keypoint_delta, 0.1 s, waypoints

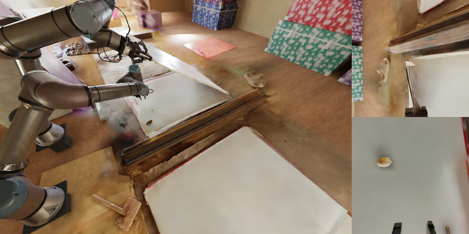R -288 740 854, -3 99 16, -95 2 -33, 30. L -151 330 730, 73 58 37, -52 82 -26, 10. Camera 845, 1 76 65, 100 -1 0

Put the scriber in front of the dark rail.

R421519591490502495502501489 L500499500505492502494509497
